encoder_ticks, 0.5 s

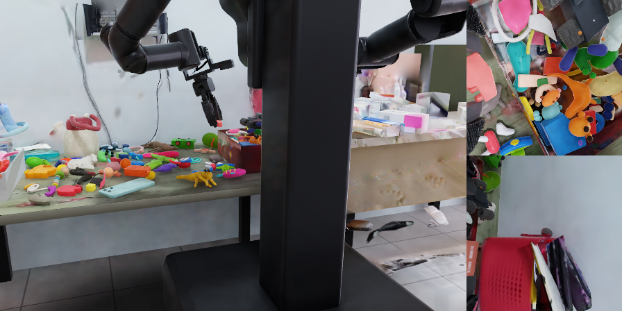R joints 72 -6 -7 -149 -9 -2 5, 265 -231 287, 95 13 -28, 13 -99 -1, 82. L joints -41 30 -61 -102 -25 29 -85, 369 30 131, -17 -29 -94, -88 48 1, 52. Camera -1040 453 405, 91 -31 -26, -32 -95 0
2870,1974,1967,351,1951,2027,2108,82,1585,2393,1350,891,1764,2379,1086,52

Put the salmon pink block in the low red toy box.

2870,1974,1967,351,1951,2027,2108,82,1610,2323,1306,843,1711,2554,1109,47
